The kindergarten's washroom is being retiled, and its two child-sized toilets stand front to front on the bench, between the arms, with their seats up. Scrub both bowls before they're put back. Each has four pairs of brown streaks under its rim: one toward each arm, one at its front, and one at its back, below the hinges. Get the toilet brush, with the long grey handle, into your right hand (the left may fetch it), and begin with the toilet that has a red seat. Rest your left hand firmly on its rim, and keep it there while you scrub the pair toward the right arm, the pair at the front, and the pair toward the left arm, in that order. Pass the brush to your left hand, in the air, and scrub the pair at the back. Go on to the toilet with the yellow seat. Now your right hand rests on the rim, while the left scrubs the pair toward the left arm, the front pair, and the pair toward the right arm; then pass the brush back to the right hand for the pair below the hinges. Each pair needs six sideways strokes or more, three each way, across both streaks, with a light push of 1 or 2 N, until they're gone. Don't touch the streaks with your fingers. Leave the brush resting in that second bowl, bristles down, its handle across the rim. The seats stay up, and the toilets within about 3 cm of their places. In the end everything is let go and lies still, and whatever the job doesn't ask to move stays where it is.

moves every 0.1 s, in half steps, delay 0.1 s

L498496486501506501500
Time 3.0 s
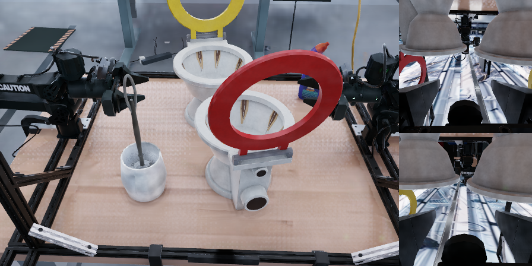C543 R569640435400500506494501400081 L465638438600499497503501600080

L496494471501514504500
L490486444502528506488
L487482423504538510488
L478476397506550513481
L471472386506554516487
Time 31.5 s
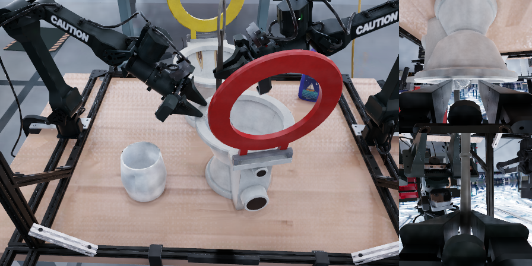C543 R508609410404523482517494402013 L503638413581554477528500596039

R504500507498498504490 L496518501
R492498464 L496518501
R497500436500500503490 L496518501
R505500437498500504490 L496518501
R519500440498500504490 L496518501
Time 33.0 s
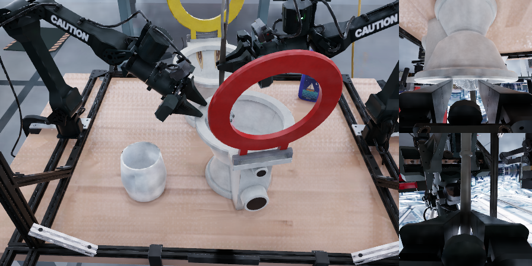C543 R512607413403514482518495402012 L502638414579557477528500596039

R552452486510502502490 L500424506498500494500
R548436494 L522390507494498476500
R542428505 L539378508491494463500
R529442506 L549376510488494457500
R520460504500502500490 L550372511488494454500
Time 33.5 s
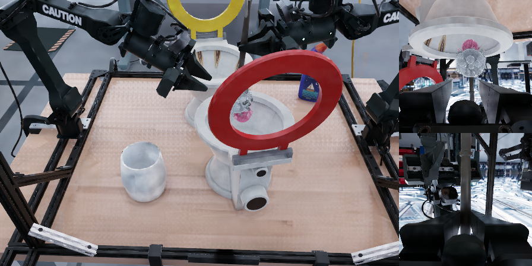C543 R522592413402514484516500401012 L508613415590538477525499597039

R508484500 L539402508492496464500
R503494500 L529426506493496474500
L514466501495498488500
L504490502
hold
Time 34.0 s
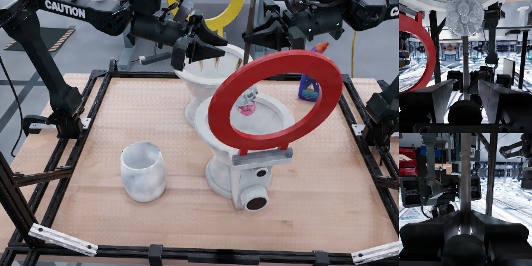C543 R523590413402514484516500401012 L515597416596519478523499597039

hold
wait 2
L511500498
L522500494
L539504492
L550504490
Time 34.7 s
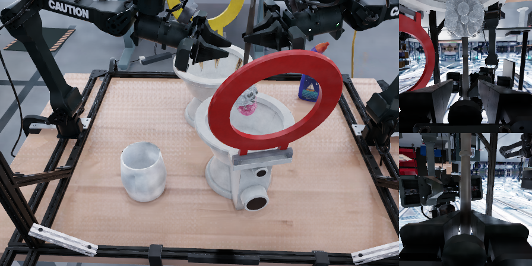C543 R523590413402514484516500401012 L519598416596519478522499597039

L549504489501502501495
L543506491501500501495
L532504493500500500494
L522504494
L510500496500500500466
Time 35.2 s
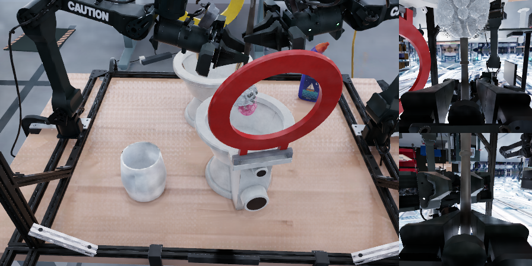C543 R523590413402514484516500401012 L528600414596520478523499597033

L504500499500500500468
L501500501500500500481
L500500500500500500489
L500500500500500500489
L500500500500500500489
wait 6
R500500500500500500520
R500500500500500500520
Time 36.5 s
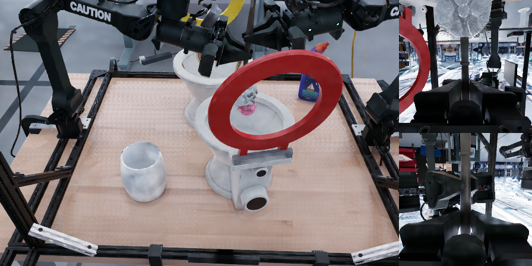C543 R523590413402514484516500401015 L529600413595520478523499597013

R500500500500500500517
hold
hold
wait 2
R515498502
R531498505
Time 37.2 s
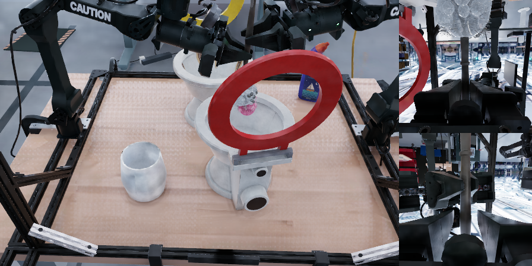C543 R524590413402514484516500401031 L529600413595520478523499597013

R553502517500502497508 L501514499492492500490
R565512531499506493508 L502528496483484499490
R547536562499516484505 L503554489470470497490
R522560585501524477500 L505570482462460496490
R504582604502530472500 L507572469466466498490
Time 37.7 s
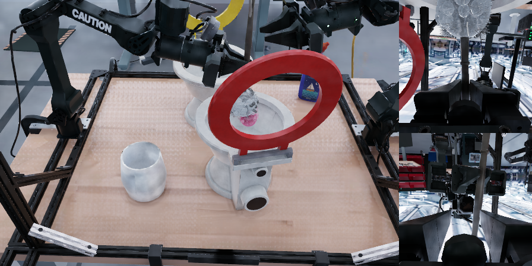C543 R535596425403523494506499400039 L529609411599516493504516599013

R498588609499532469500 L509560459475478499490
R498590615496534469500 L510538454489490499490
R500590615496534469500 L508524452
R504588609495532470500 L506510465
R505584605492530473500 L506502476
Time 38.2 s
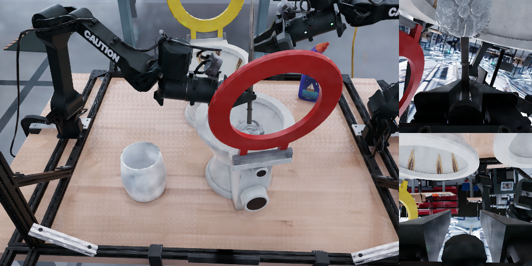C543 R535617453414548520477499403039 L531620400599516501495526596013

R504564577493520480500 L502496487
R504542553496514487500 L500496494
R500518521498506494500
R501508507
hold
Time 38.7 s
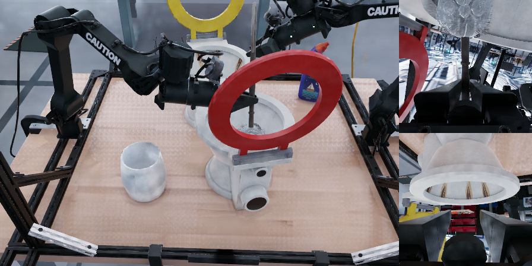C543 R536627464423557527466498406039 L532619399599515502494526596013

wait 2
L482500495
L464502489499502499490
L451502499
L447502510
L493502501500504500490
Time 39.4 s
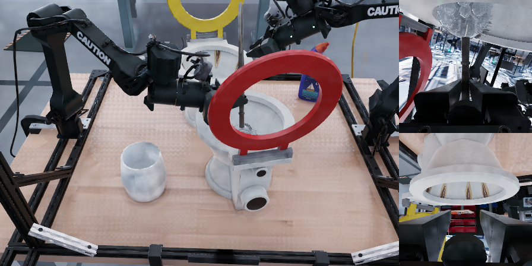C543 R536627464423557527466498406039 L523619399599514501495526596013

L542500490
L568496495
L569498505501502499490
L564500521
L558500532501502499490
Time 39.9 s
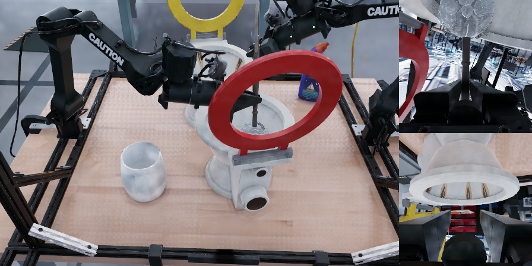C543 R536627464423557527466498406039 L537619400599514500496526596013

L511500506
L467500478500504500490
L439502471
L432502483
L432504502500502500490
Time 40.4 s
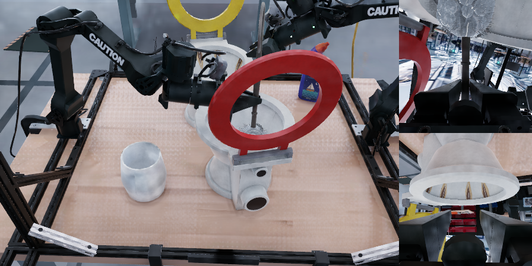C543 R536627464423557527466498406039 L530619398599514497499526597013

L434504510
L487502501
L539498489500502497490
L567494494
L570498507501504499490
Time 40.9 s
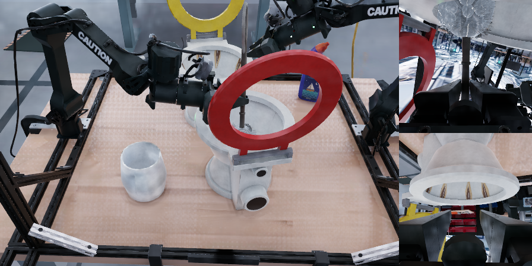C543 R536627464423557527466498406039 L530619398599512496501526596013

L564498521
L558500532
L509500508
L466500477500502500490
L438504470
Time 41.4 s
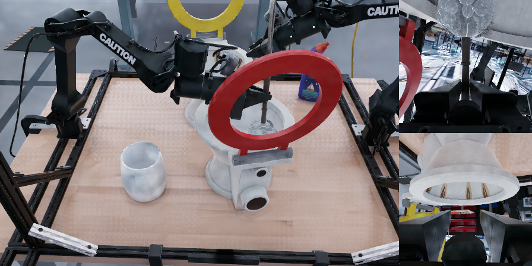C543 R536627464423557527466498406039 L537620399599513494502526597013

L433502485499504499490
L432502502
L434502513
L489502502
L539500489500502500490
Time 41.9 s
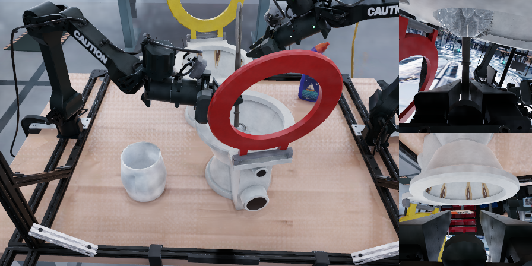C543 R536627464423557527466498406039 L523619399599512493504526597013

L567496494
L569498505501504499490
L565498522
L556498530
L509500508500502500490
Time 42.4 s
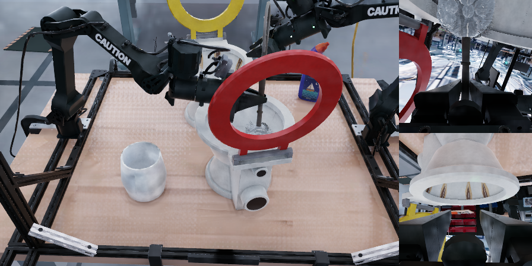C543 R536627464423557527466498406039 L540619401599511490507526596013

L466502480
L439504471500504500490
L432502480
L431502500
L434504510500502500490
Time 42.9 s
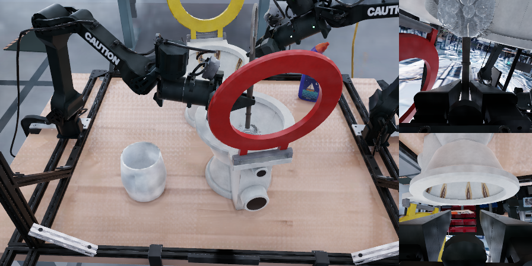C543 R536627464423557527466498406039 L526619398599511489508525596013

L487502504
L540498491501502499490
L567494494500504497490
L569498505
L564500521
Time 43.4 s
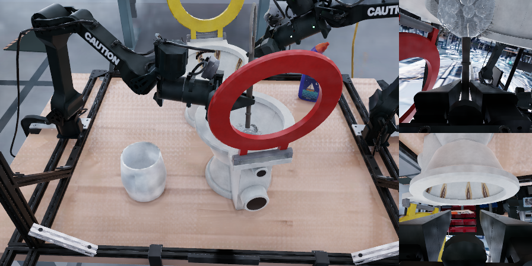C543 R536627464423557527466498406039 L534619398598510486511526596013

L558498532500502500490
L509502508
L467502478501502499490
L438504470501504499490
L433502485
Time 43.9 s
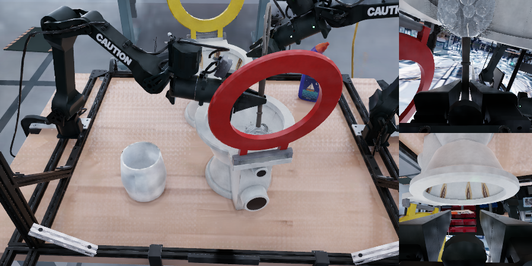C543 R536627464423557527466498406039 L534619398598510484513525596013

L432504502
L433502512
L471500528
L508496542
L525494552
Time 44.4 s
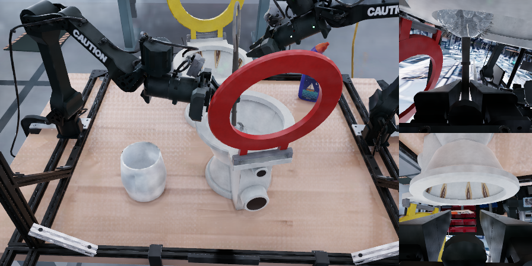C543 R536627464423557527466498406039 L524619402598509484514525596013

L524496557
L512498535
L504500510
hold
hold
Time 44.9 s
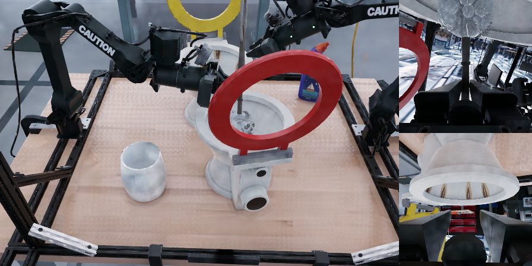C543 R536627464423557527466498406039 L526618409598510483514526596013

hold
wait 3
L501484501506504500490
L504468502510506499490
L507434502520510498490
L508410500528512499490
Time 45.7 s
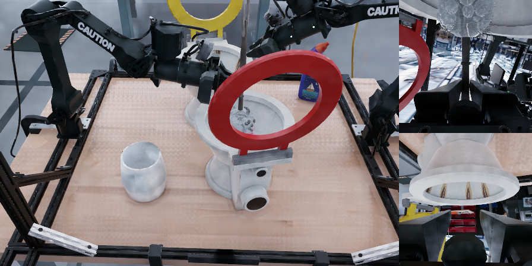C543 R536627464423557527466498406039 L528612410598511481517519597013

L505404520530508500490
L499410535527504500490
R499510501 L490442570518494500490
R499520501 L480466595511488501490
R499534501 L475490616504482502490
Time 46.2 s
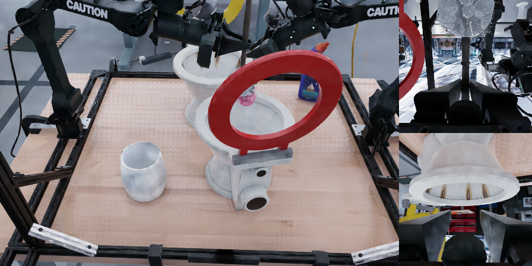C543 R536629464423557527466498406039 L527594423598515483517500599013

R499544501 L470498623500478500490
R500546500 L470502626501476499490
R499544499 L470502626500476500490
R499536499 L470504620500480500490
R499528499 L469510613500480500490
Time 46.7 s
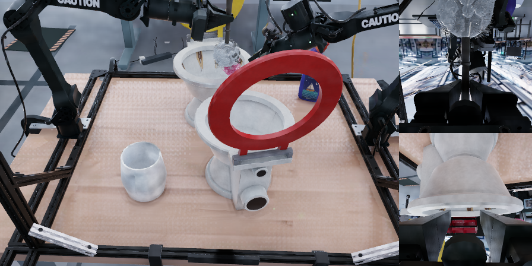C543 R536638465422557527466498406039 L520594455599515503497500600013

R501520499 L471526590504486499490
R504522499 L473540569506490500490
R501516499 L478552544507496502490
R501516499 L480554529506498500490
R503516497 L485542516
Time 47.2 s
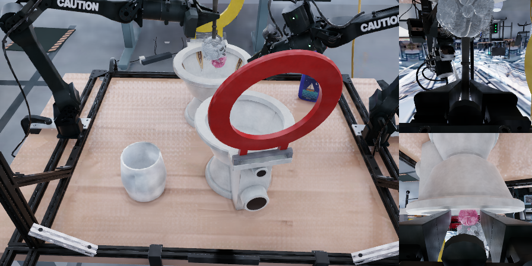C543 R536638465420554528466498406039 L513604471598515512489496599013

R503514497 L491530511503500500490
R503516497 L496512504
R503516497
R503516497
R503516497
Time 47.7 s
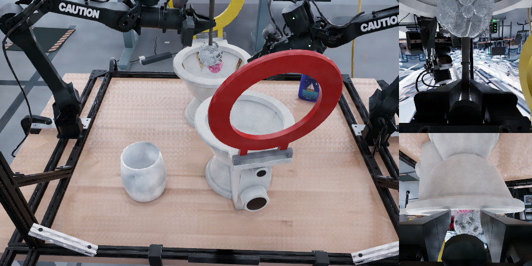C543 R536638465420554528466498406039 L512608473598515512489495599013

R503516497
R503516497
R503516497
R503516497
R503516497
R503516497
R503516497
R503516497
R503516497 L488520481
R503516497 L475542463
R503516497 L463554455
R503516497 L457550461
R504516499 L465532472501500504490
R503516497 L477514480500500508490
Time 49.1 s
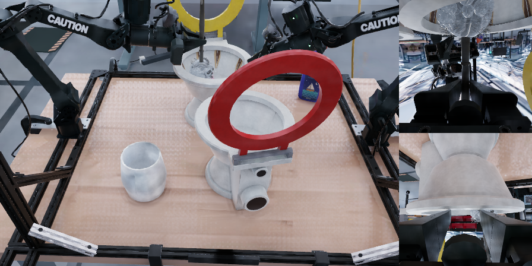C543 R536638465420554528466498406039 L504618463598516511490494599013

R503516497 L478502511500500508490
R503516497 L472500541
R501516499 L477500558500500506490
R501516499 L486500563
R503516497 L502500562500500506490
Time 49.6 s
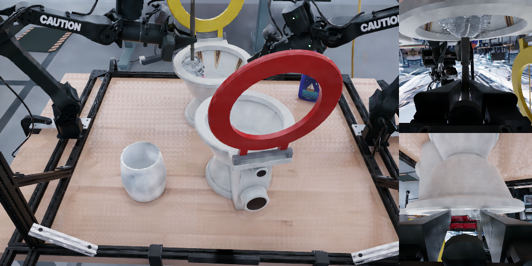C543 R536638465420554528466498406039 L499618473597521512489495599013

R503514497 L514502560
R503514497 L505500512500500506490
R504516499 L489502464
R504516499 L494502439500500506490
R503516497 L502502436
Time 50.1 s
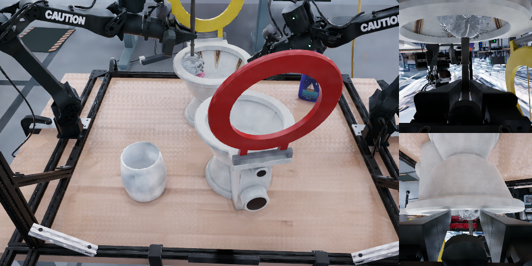C543 R536638465420554528466498406039 L499618473596525511490494599013

R503516497 L516502440498498507490
R501516499 L526502445
R501516499 L506500489498500504490
R503516497 L481504533500500506490
R503514497 L478500560500500506490
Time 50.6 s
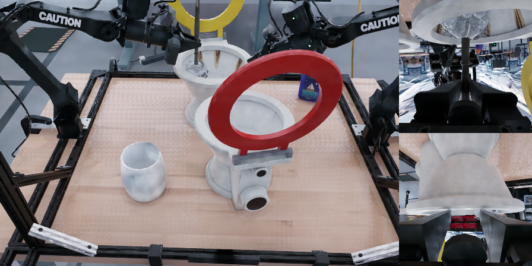C543 R536638465420554528466498406039 L500619467595529512489495599013

R503514497 L486500563500500506490
R504516499 L504500561500500506490
R504516499 L514502560
R503516497 L502502511500500506490
R501516499 L489502464
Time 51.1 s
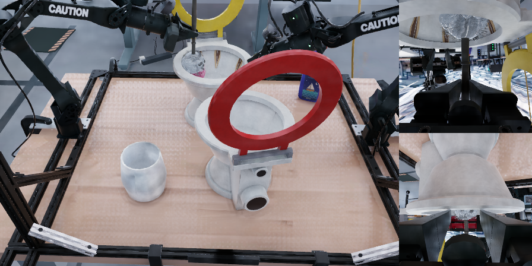C543 R536638465420554528466498406039 L500619479594533512490495599013

R501516499 L494500439500500506490
R503516497 L502502436
R503514497 L515502439497498505490
R503514497 L525502443497498505490
R504516499 L506500489500500506490
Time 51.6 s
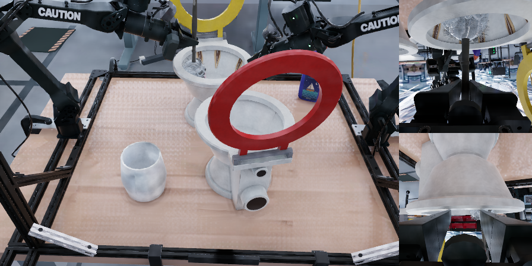C543 R536638465420554528466498406039 L501619464592537512489494599013

R504516499 L481502533
R501516499 L478502560500500506490
R503516497 L486502563500500506490
R503516497 L501500564500500506490
R503516497 L512500562500500506490
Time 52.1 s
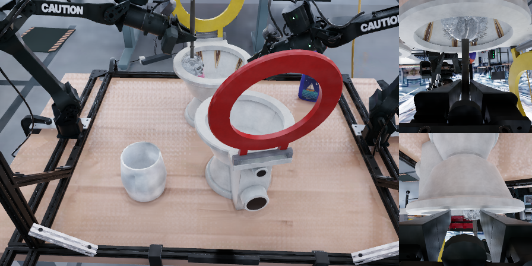C543 R536638465420554528466498406039 L499619476591540512490495599013

R504516499 L504502513500500506490
R503516497 L491502465500498506490
R501516499 L494504436
R503516497 L501502435498500504490
R503514497 L515502439497500505490
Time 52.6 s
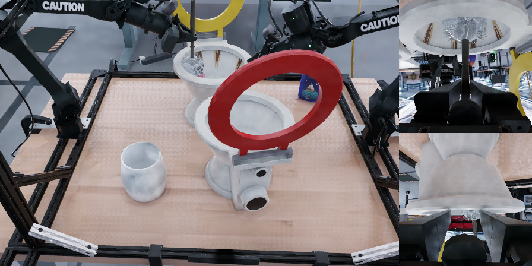C543 R536638465420554528466498406039 L499619469589544512490494599013

R503514497 L526500445500500506490
R503516500 L506502489500500506490
R503516500 L481504533500500506490
R503516497 L477502561500498506490
R503514497 L486500563500500506490
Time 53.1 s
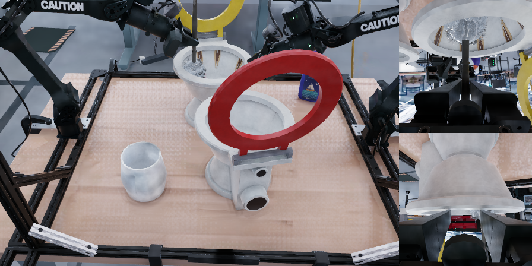C543 R536638465420554528466498406039 L499619470587548512489494599013

R503516497 L502498562500500506490
R503516497 L514500560
R503516497 L502502511500498506490
R503516500 L489502464
R503516500 L492502437500500506490
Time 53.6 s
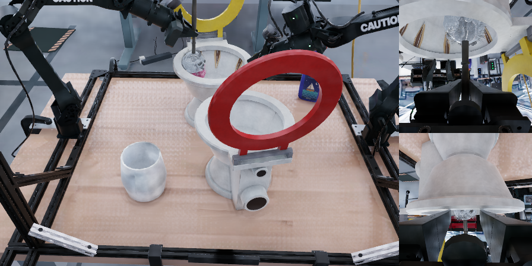C543 R536638465420554528466498406039 L499619476585552512490494599012

R503514497 L501504435498500507490
R503514497 L516500440
R503514497 L526500445498500504490
R503516497 L541500480480494502490
R503516497 L554500516465488497490
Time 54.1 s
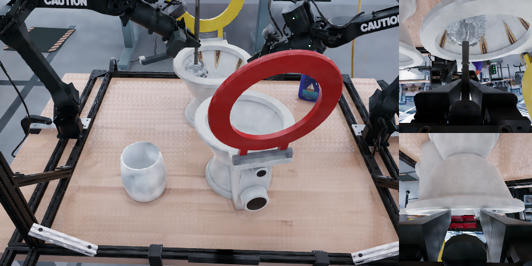C543 R536638465420554528466498406039 L504620463582556510489497599012

R504516499 L556502530456486496490
R504516499 L555504523459486496490
R503516497 L541502501476492497490
R501516499 L525502483492498500490
R501516499 L512500484
